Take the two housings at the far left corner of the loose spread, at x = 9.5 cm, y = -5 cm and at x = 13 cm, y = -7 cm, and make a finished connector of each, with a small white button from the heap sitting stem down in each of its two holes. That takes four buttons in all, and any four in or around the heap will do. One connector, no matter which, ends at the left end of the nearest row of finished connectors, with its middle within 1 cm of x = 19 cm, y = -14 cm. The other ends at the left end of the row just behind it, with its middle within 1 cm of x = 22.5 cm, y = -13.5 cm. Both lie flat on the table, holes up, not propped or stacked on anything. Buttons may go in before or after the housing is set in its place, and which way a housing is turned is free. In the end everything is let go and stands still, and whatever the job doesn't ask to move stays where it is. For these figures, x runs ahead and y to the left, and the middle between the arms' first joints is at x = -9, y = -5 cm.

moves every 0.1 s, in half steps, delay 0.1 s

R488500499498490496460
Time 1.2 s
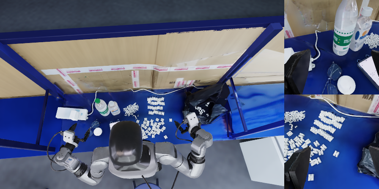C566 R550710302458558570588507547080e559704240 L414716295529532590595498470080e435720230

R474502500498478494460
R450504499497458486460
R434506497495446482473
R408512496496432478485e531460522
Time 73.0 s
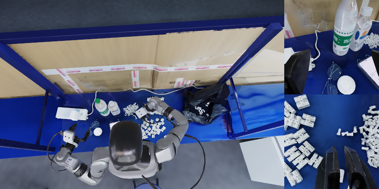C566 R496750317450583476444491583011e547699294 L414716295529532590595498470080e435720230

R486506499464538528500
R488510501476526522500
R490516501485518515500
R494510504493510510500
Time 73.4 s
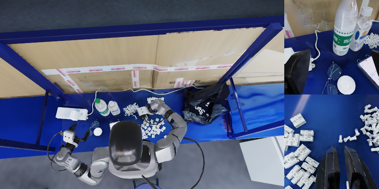C566 R494754315435571472462502593011e546703292 L414716295529532590595498470080e435720230

R496500506498506506500
R496494504500504506500
R494492502500502506500
R494492502
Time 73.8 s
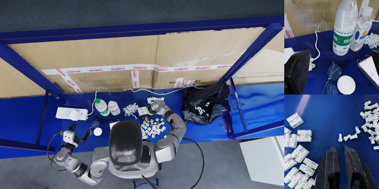C566 R494755315434570472465503593011e546704291 L414716295529532590595498470080e435720230

R494492502
R496494502
R498496502
hold
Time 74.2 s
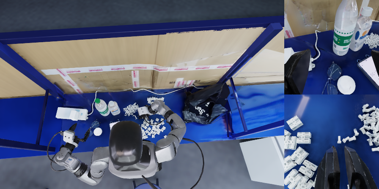C566 R494754315432568473465503594011e546705291 L414716295529532590595498470080e435720230

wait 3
R498504498
R498506498
R496508500
R498510500
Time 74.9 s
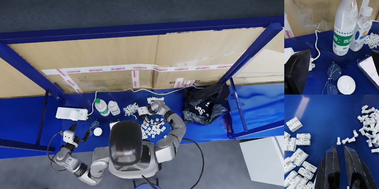C566 R493755315431568473465503594011e545705291 L414716295529532590595498470080e435720230

R498512498500502498500
R500512498
R500510496
R500508496
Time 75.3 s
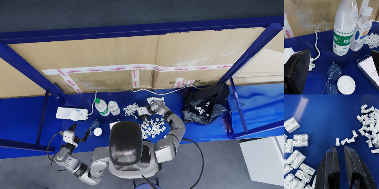C566 R492756315431567474467502594011e545705291 L414716295529532590595498470080e435720230

R502508496
R502510496
R502510496
R502508496
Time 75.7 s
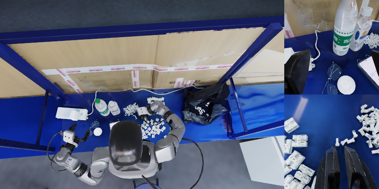C566 R492756315431567474467502594011e544706291 L414716295529532590595498470080e435720230

R502508496
R502508496
R502508496
R502506496
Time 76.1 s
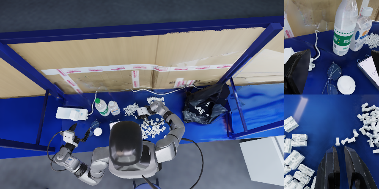C566 R492757315431568474467503594011e544706291 L414716295529532590595498470080e435720230

R502506498
R502504500
R502504500
R500500500
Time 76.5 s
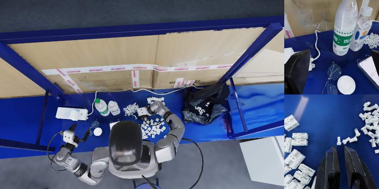C566 R492757315431568474466502594011e544706291 L414716295529532590595498470080e435720230

hold
hold
hold
hold
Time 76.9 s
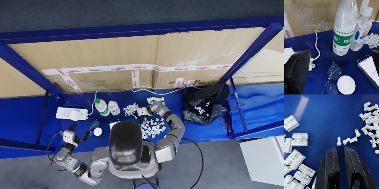C566 R492757315431568473466503594011e544706291 L414716295529532590595498470080e435720230

hold
R498500500
R496500500
R494500498
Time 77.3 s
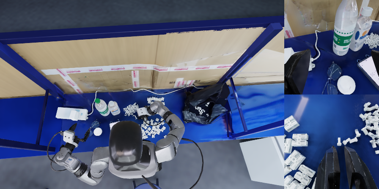C566 R492757315431568473466503594011e544706291 L414716295529532590595498470080e435720230

R492500497
R490500497
R490500497
R492500497
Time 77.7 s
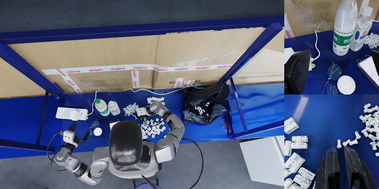C566 R491757314432568474467503594011e544706291 L414716295529532590595498470080e435720230

R496500498
hold
hold
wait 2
R498500500500500502489
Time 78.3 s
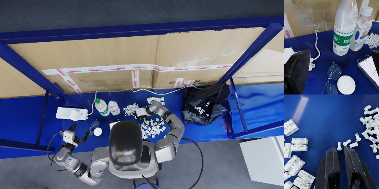C566 R490757314432568474466503594011e544706291 L414716295529532590595498470080e435720230

R498500500500500502489
hold
hold
hold
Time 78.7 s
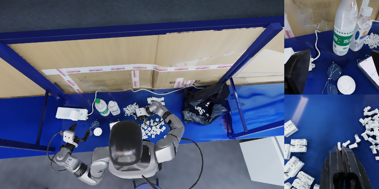C566 R490757314431568474466502594004e544706291 L414716295529532590595498470080e435720230

R502494500
R504488500
R510478503
R514472507
R508478507
R500486506
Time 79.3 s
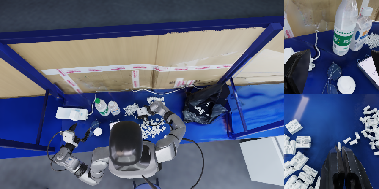C566 R492755314432568473466503594004e545705291 L414716295529532590595498470080e435720230

R498490506
R498492506
R498492506
R498492506
R498494504
R500496504
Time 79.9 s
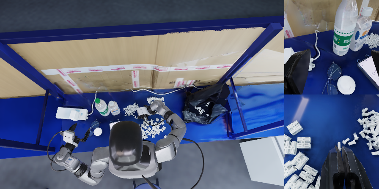C566 R492754314431568473466503594004e546705291 L414716295529532590595498470080e435720230

hold
hold
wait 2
R502492500508490495497
R504484500515480491497
